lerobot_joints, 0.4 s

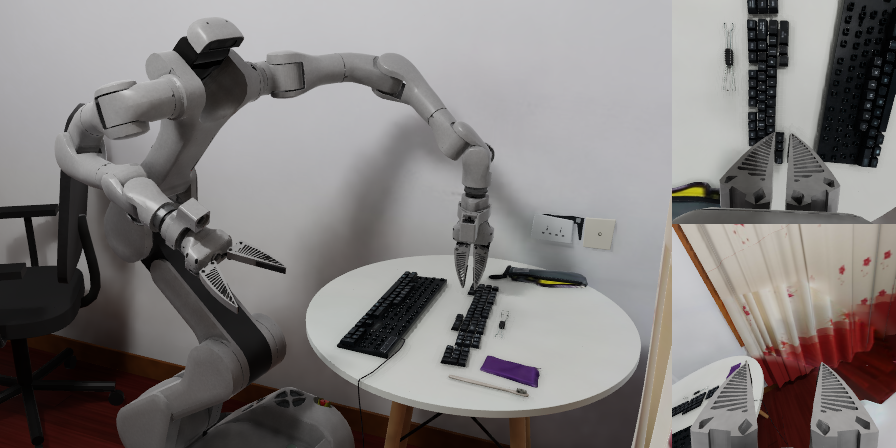R joints -123 16 13 -168 20 -29 10, 357 -273 244, 94 -2 -35, -12 -95 -28, 119. L joints -46 62 124 -89 -26 34 -54, 505 397 37, 0 0 -100, -97 -25 0, 23. Base. Camera 1195 -1260 842, -52 78 -34, 83 56 0
{"right_j1.pos": -122.8, "right_j2.pos": 15.6, "right_j3.pos": 12.5, "right_j4.pos": -168.4, "right_j5.pos": 20.3, "right_j6.pos": -28.7, "right_j7.pos": 9.9, "right_grip.pos": 99, "left_j1.pos": -45.5, "left_j2.pos": 61.9, "left_j3.pos": 124.1, "left_j4.pos": -88.7, "left_j5.pos": -25.7, "left_j6.pos": 33.5, "left_j7.pos": -54.1, "left_grip.pos": 19, "forward.pos": 0.0, "left.pos": 0.0, "turn_left.pos": 0.0}

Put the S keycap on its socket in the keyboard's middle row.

{"right_j1.pos": -122.8, "right_j2.pos": 15.6, "right_j3.pos": 12.5, "right_j4.pos": -168.4, "right_j5.pos": 20.3, "right_j6.pos": -28.7, "right_j7.pos": 9.9, "right_grip.pos": 99, "left_j1.pos": -44.9, "left_j2.pos": 61.6, "left_j3.pos": 124.0, "left_j4.pos": -88.1, "left_j5.pos": -25.9, "left_j6.pos": 33.2, "left_j7.pos": -53.7, "left_grip.pos": 19, "forward.pos": -0.3, "left.pos": 0.0, "turn_left.pos": 0.0}
